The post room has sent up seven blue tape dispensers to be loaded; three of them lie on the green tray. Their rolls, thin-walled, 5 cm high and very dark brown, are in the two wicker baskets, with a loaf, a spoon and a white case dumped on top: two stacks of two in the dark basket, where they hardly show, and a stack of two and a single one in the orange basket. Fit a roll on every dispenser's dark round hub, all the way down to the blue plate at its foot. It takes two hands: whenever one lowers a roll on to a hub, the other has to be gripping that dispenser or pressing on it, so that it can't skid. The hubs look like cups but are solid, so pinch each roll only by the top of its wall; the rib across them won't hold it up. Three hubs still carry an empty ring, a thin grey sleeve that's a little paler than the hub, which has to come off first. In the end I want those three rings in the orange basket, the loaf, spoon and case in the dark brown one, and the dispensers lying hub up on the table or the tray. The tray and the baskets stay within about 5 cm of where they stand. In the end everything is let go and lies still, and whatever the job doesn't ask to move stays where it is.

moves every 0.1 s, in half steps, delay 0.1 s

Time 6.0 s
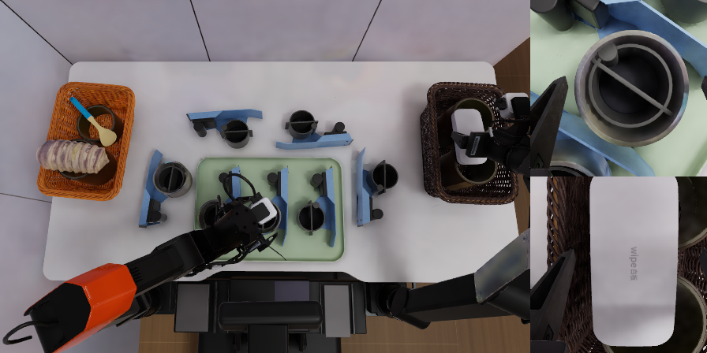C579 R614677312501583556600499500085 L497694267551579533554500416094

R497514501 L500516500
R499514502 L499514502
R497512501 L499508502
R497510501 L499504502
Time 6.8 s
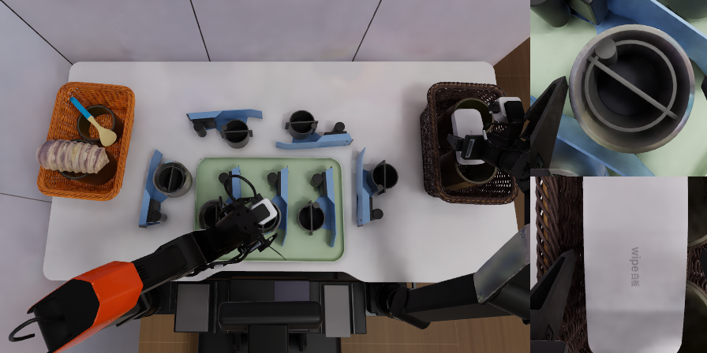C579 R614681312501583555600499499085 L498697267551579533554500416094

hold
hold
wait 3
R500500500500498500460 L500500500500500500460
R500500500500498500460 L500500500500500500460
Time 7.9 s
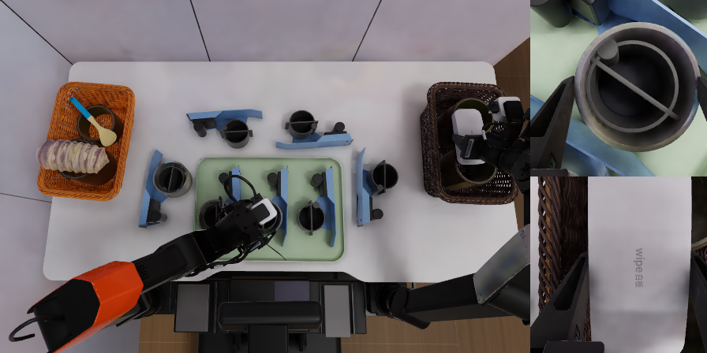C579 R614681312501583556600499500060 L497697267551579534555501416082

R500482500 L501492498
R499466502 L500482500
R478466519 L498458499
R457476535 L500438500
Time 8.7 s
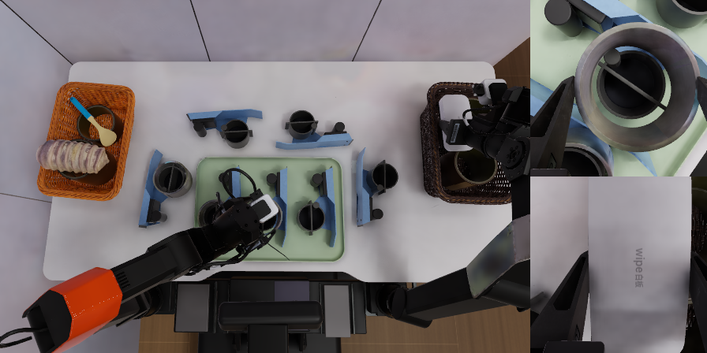C579 R603675319501583556600499499060 L497684267549581533555501416082

R441508546 L466454546502482496490
R441508547 L456476561503476497490
R441508547 L451492563503474499490
R439510547 L449496562500472500490
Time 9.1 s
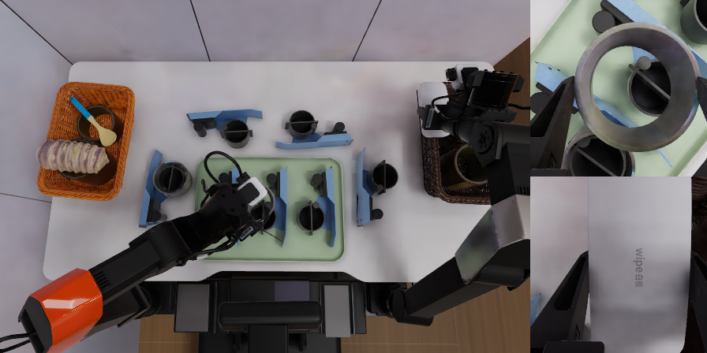C579 R592676328501583556600499499060 L492678275547579539564500423082

R440512545 L449496562500472500490
R440514545 L448496564502474501490
R446526541 L450496565503474499490
R449536538 L450500565500472500490
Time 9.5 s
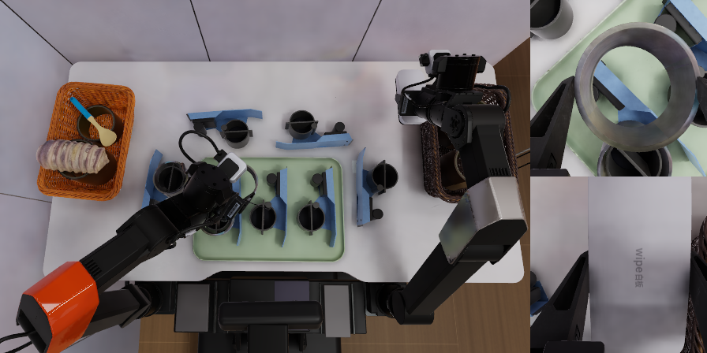C579 R580678336501583556600499500060 L482677286539579547576500435082

R463548527 L450500565500472500490
R475552521 L452500566500474500490
R490558508 L450502565499474502490
R495560502 L450502565499474502490
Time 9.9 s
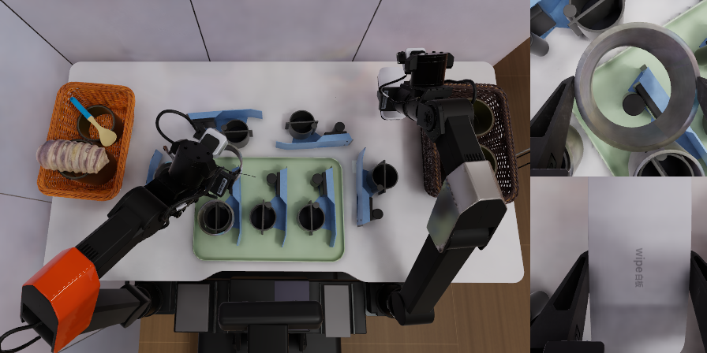C579 R574686341501583556600499500060 L473677298531579553586500449082

R498558499 L451502563500474500490
R499554497 L449504562500474500490
R498546499 L449504562499474502490
R498540499 L448504564499472502490
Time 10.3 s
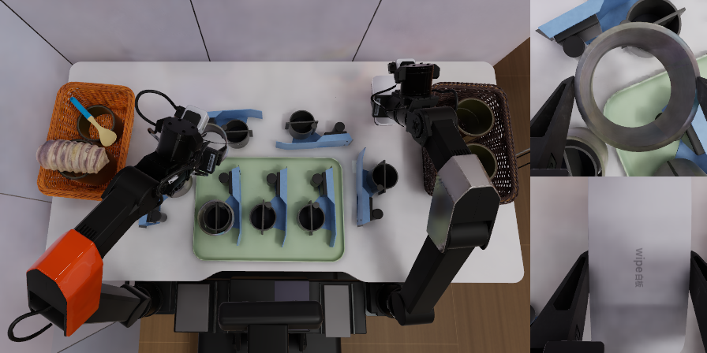C579 R574696341501583556600499500060 L464677310522579557593500464082

R500534500 L450504565499474502490
R500530500 L451506563499474502490
R500524500 L451506563499474502490
R500522500 L451508563499474502490
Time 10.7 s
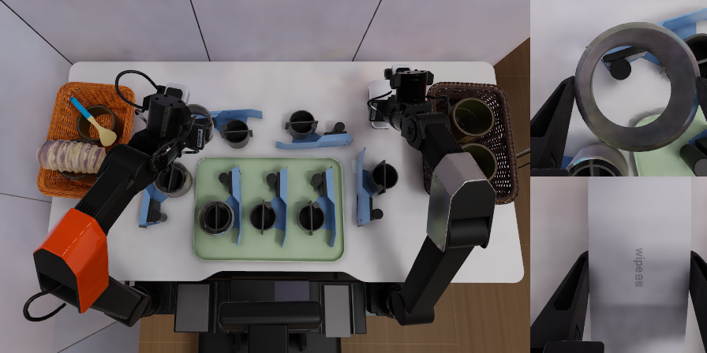C579 R574702341501583556600499500060 L455677321511579560598500481082

R500520500 L450508565499474502490
R500518500 L451510563499474502490
R499516502 L451510563497474501490
R499516502 L451510563497474501490
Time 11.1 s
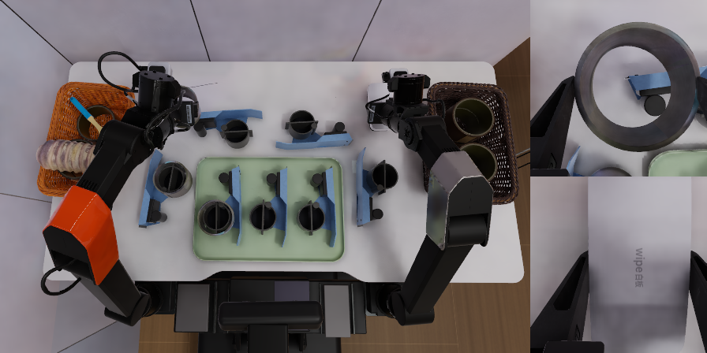C579 R574705341501583556600499500060 L447677333501579562600500499082

R499516502 L450512565499474502490
R500514500 L450518565497474501490
R500508500 L456532557497476501490
L461544550497476501490
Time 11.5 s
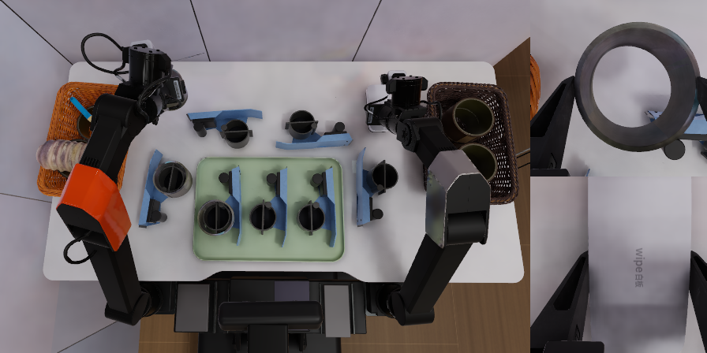C579 R574708341501583556600499500060 L438676344490578562599500516082

L471556533495486502490
L481560527
L487552514
L491542505
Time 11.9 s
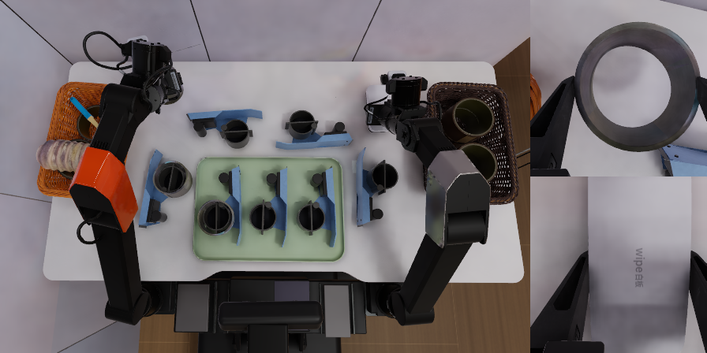C579 R574708341501583556600499500060 L433686350485579559597500524082

L496530500
L496522498
L496510498
L496506498
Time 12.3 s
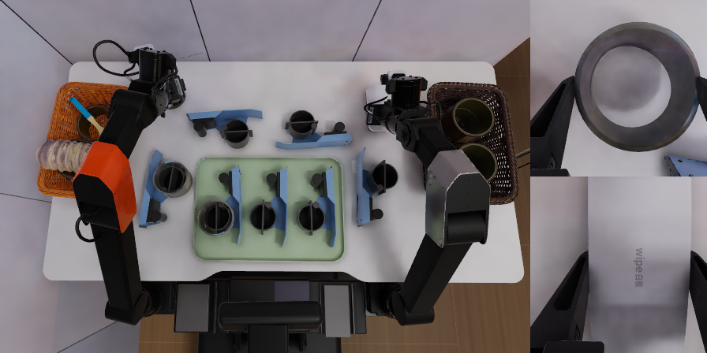C579 R574708341501583556600499500060 L433694351484580558597501525082

L497504501
L497504501
L497504501
L497504501
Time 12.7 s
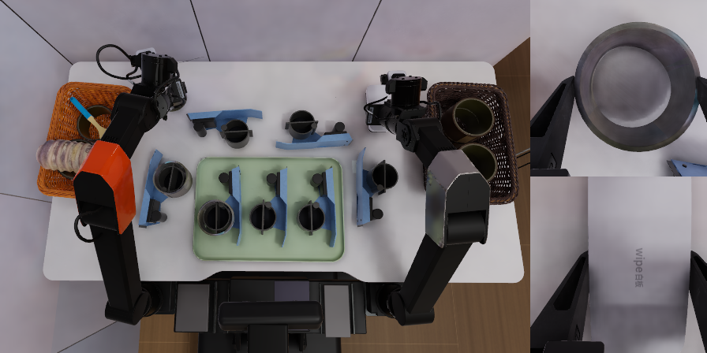C579 R574708341501583556600499500060 L433697350484580558597501525082

L497502501
L497502501
L497498501
L497496501
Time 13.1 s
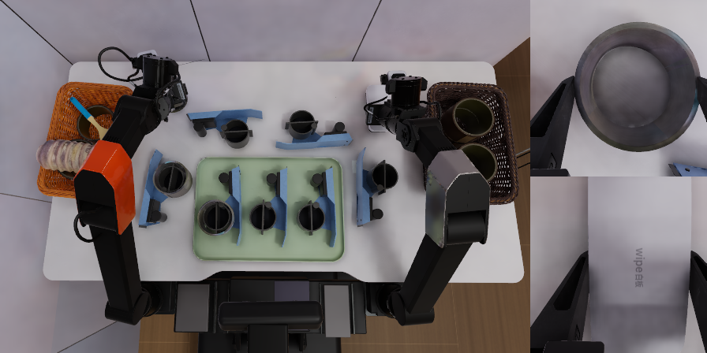C579 R574708341501583556600499500060 L433699350484580558597501525082

L497496501
L497496501
L497496501
L497494501
L497496501
L497498501
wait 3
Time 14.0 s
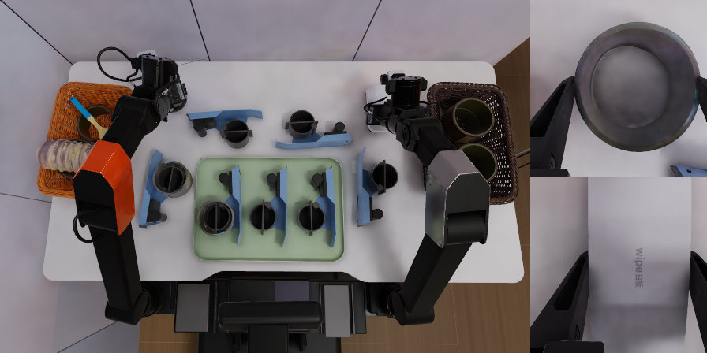C579 R574708341501583556600499500060 L432698350484580559597501525082

hold
R500500500500500500517 L500498500502500501514
R500500500500500500517 L500498500502500501513
R500500500500500500514 L501498498500500500511
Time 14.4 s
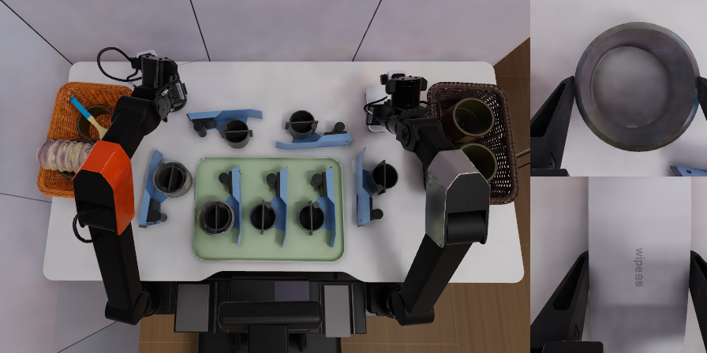C579 R574708341501583556600499500067 L432698351485579559597501524087

hold
hold
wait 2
R500488500 L500486500
R500474500 L500472500
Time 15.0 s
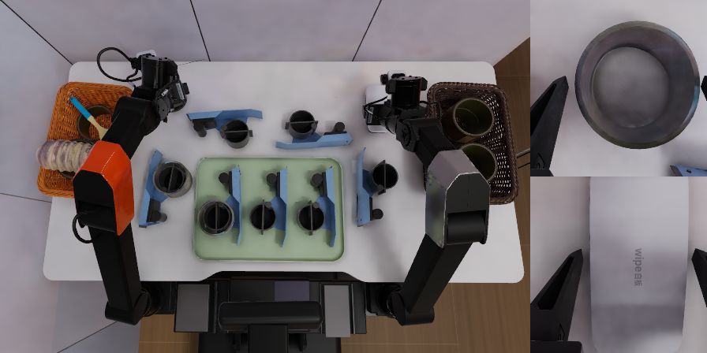C579 R574708341501583556600499500075 L432698350484580559597501524093

R500450500 L500450504
R499434502 L501440503
R498418504 L506450501503508499500
R499414502 L511472496501516498500
